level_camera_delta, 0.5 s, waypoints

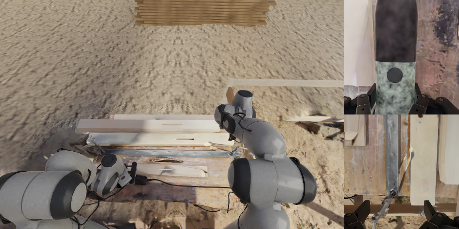R 357 937 602, 0 100 -1, 1 1 100, 88. L -287 1112 380, 0 100 8, -5 8 -100, 60. Camera 1150, 0 78 63, 100 -1 0

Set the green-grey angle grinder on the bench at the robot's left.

R500500500 L499502501500500500528
